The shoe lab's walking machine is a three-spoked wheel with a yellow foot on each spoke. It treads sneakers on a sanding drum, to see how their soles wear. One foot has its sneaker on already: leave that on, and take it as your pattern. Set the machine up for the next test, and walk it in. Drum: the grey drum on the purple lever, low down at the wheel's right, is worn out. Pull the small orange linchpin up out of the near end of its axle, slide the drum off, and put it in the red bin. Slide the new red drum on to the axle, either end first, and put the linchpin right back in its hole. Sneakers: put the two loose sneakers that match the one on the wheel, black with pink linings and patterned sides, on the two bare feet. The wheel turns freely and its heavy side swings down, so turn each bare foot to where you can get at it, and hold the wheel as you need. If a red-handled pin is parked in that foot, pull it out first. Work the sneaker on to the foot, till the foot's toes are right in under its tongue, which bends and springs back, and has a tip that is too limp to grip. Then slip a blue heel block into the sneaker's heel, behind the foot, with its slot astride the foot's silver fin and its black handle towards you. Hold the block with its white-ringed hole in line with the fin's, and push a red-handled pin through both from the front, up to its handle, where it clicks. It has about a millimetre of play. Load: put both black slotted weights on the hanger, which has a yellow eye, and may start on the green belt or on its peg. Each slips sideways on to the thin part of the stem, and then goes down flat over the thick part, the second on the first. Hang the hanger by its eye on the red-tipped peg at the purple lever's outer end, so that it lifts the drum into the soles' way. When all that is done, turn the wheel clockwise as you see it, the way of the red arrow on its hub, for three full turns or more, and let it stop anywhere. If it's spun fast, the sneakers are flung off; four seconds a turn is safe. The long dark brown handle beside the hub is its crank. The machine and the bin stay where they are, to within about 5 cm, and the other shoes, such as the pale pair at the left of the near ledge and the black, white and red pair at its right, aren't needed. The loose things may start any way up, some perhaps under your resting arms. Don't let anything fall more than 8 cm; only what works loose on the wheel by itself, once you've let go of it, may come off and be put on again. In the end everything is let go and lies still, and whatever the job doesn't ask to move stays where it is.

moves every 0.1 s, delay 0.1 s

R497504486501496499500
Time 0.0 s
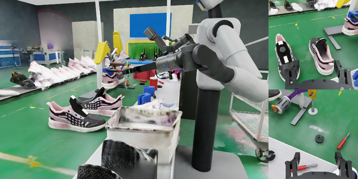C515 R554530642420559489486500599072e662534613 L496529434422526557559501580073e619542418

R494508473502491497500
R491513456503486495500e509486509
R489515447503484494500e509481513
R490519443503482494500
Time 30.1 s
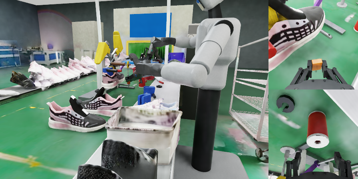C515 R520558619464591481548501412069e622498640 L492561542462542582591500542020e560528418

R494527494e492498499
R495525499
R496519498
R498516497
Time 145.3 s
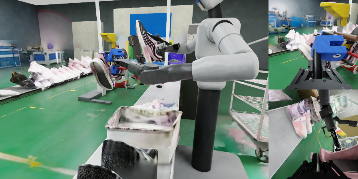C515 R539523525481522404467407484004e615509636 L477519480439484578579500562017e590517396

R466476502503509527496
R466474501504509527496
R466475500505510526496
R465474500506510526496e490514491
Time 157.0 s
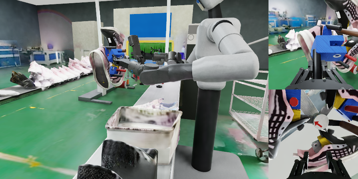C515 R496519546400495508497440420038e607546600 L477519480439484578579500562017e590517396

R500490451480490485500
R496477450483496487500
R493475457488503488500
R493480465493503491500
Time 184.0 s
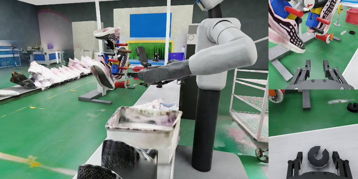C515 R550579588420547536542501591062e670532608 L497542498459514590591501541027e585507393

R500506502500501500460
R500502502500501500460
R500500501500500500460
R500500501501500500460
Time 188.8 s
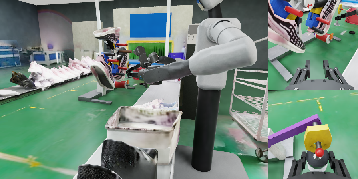C515 R486560630421548538544502590046e617544609 L497542498459514590591501541027e585507393

R501521500
R501517500
R500513499e502504494
R500506499e501504495
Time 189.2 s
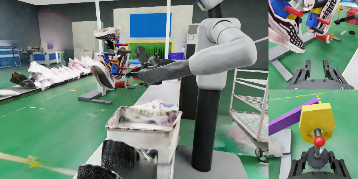C515 R486567630421548538544501590046e618545608 L497542498459514590591501541027e585507393

R500502499
hold
hold
hold
R500500500500500501514
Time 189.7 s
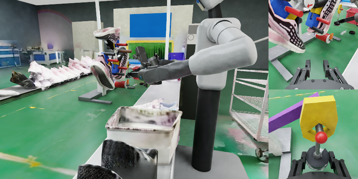C515 R486568630421548538544501590046e619546607 L497542498459514590591501541027e585507393

R500500500500500501513
R500500500500500500511
hold
hold
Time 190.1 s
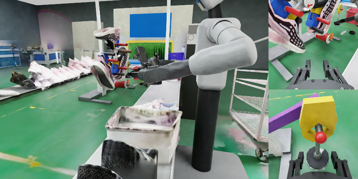C515 R486568630421547538544501590057e619546607 L497542498459514590591501541027e585507393

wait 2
R507494496
R515488493
R524484490
R530481488
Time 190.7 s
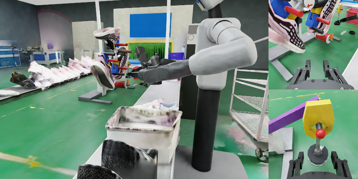C515 R490564628421548538544501590057e623546607 L497542498459514590591501541027e585507393

R539497500500499499500
R546515514499498498500
R551527523499498496506
R551527522499498496506e553485506
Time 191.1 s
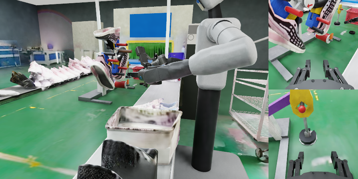C515 R506565630421549536542502591058e638544610 L497542498459514590591501541027e585507393

R546525520499498497500e546485502
R540522518499499497500
R529515514
R520511509500499499500
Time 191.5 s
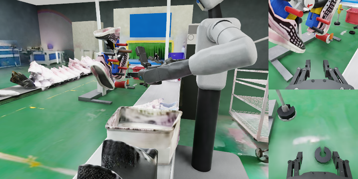C515 R523574637422553533540502592062e655538612 L497542498459514590591501541027e585507393

R510506504
R505503502
hold
hold
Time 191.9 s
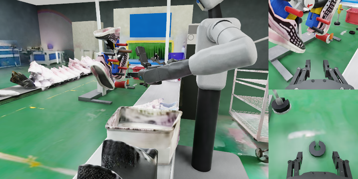C515 R526575639422553532539502592062e658536613 L497542498459514590591501541027e585507393

hold
R495509503
R490516506
R484524507
R481527507
R484523505
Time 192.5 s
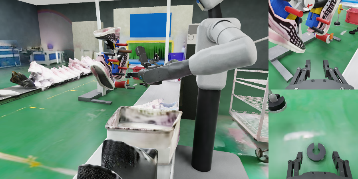C515 R522582642421553533539501592062e654538613 L497542498459514590591501541027e585507393

R489517503
R494508501500500499460
R498503499500500499460
R498500499500500500460
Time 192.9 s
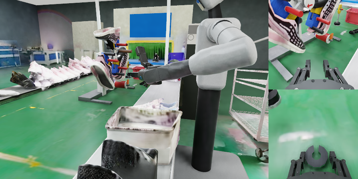C515 R518588643422553533539501592048e649540612 L497542498459514590591501541027e585507393

R499501499500500500460
R499501499500500500460
R499501499500500500460
hold
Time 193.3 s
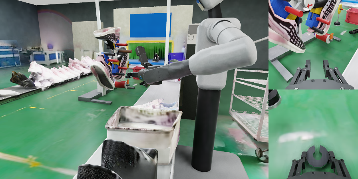C515 R518588643422553533539501592046e649540613 L497542498459514590591501541027e585507393

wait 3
R500489499
R500478499
R492464494
R486457487
R474453473501502503490
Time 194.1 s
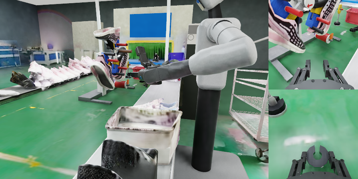C515 R517580641423555533539500592046e647541612 L497542498459514590591501541027e585507393

R466453466501503503490e462522481
R467461462
R471464470500501503490
R480474480
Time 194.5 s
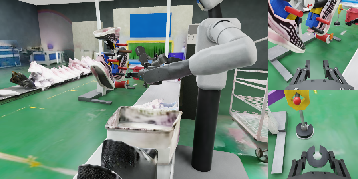C515 R504563627424553537543500590046e634547606 L497542498459514590591501541027e585507393

R485481483
R493490493
R497495497
R500498501
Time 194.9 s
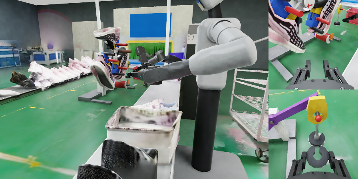C515 R501558623423553536543501590046e628549604 L497542498459514590591501541027e585507393

R500498501
R500498500
R500498501
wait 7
R489500505
R477501511
R475502511
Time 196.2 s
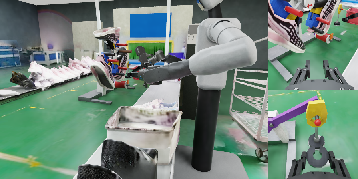C515 R498558625423552536543501590046e626548604 L497542498459514590591501541027e585507393

R479503508
R482503507
R483502507
R487502505
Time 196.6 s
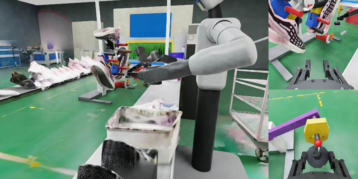C515 R490558629423552536543501590046e618546606 L497542498459514590591501541027e585507393

R490502503
R494511500
R497518499
R500520498
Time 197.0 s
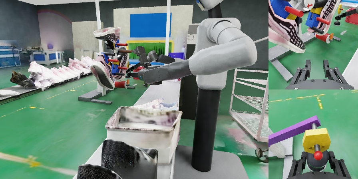C515 R486560630423552537543501590046e615545606 L497542498459514590591501541027e585507393

R502518498
R501510498
R501506499
R501503499
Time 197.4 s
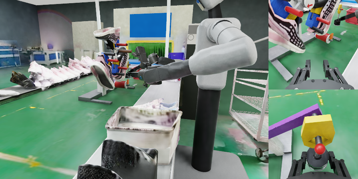C515 R486564630423552536543501590046e616546606 L497542498459514590591501541027e585507393

R501503499
R501503499
R501503499
R500503499
R500502499
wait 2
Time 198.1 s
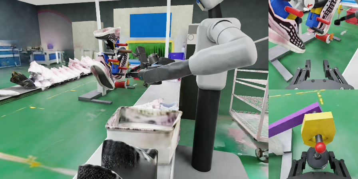C515 R486565630423552536543501590046e616546606 L497542498459514590591501541027e585507393

hold
R500501500501500500514
R500501500501500500513
R500501499500500500511
hold
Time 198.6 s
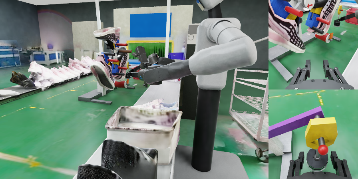C515 R486565630423552537543500590057e616546606 L497542498459514590591501541027e585507393

hold
hold
hold
R508496496
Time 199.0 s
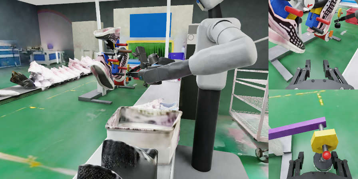C515 R486565630423552537543500590057e617546606 L497542498459514590591501541027e585507393

R516489492
R524480489499500499500
R528474487499499499500
R527463480496494494500
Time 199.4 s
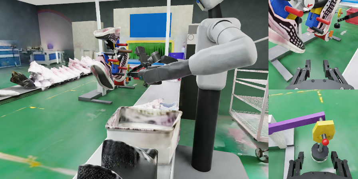C515 R493560626424553536543500590057e620547605 L497542498459514590591501541027e585507393

R525456476492489488500
R514442476492490495494
R508439477494492500494
R506443473495492501493e486471535
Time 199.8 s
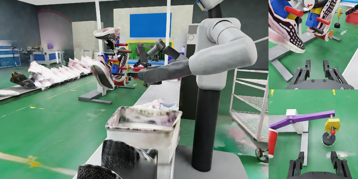C515 R503544615427566519531506595054e616544608 L497542498459514590591501541027e585507393

R502441468495493504500e491459544
R499444467496495507494
R498452465496495507500
R498458456492495506494
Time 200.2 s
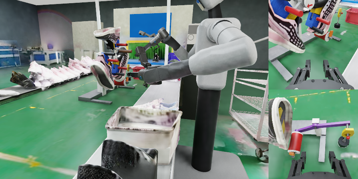C515 R503520599421562505520519596046e611529623 L497542498459514590591501541027e585507393

R498462453490496505500e487466519
R499471449488497504500
R500479445485499503500
R501491440482502502500e481488499
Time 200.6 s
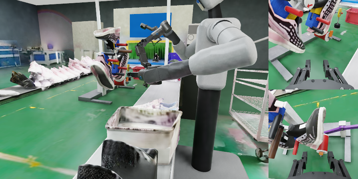C515 R503509581418557492517536592043e606520627 L497542498459514590591501541027e585507393

R502498440481504502500e481496493
R501507444482507506500
R500512449482511510500
R502518457485510510500e495525478
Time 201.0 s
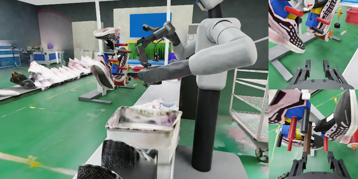C515 R503508559412547487522562576043e599522623 L497542498459514590591501541027e585507393

R502518465488509510500e497520481
R501514477493507507500
R502512481495503503500
R500505492497502502500
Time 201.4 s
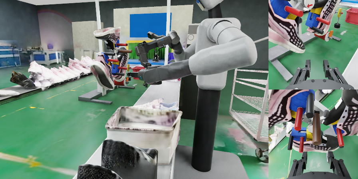C515 R503513547406532493522576561043e598531615 L497542498459514590591501541027e585507393

R500503497
hold
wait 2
R492501503
R484501506
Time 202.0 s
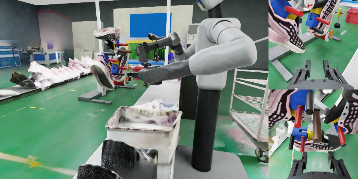C515 R503514546406532493522577560043e597532613 L497542498459514590591501541027e585507393

R477500510
R474498511
R478498510
R484498507
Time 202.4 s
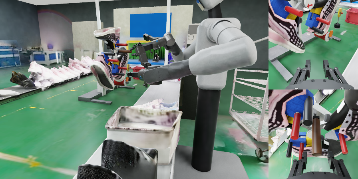C515 R494515549406532493522577560043e596531613 L497542498459514590591501541027e585507393

R492498504500500500460
R497497502500500500460
R499497501501500500470
R499499501501500500480
